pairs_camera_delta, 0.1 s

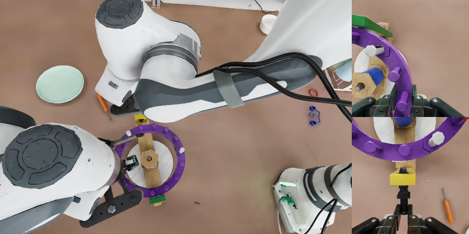R -126 -53 597, -13 31 94, -97 17 -19, 16. L -164 157 518, -7 34 94, -91 36 -20, 25. Camera 706, 10 -39 -92

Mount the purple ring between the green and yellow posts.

R: position x=+6 y=+6 z=-2 rotation rx=+2.0 ry=+0.3 rz=+1.6 grip=-15 | L: position x=+0 y=+0 z=+0 rotation rx=+0.0 ry=+0.0 rz=-0.1 grip=-24
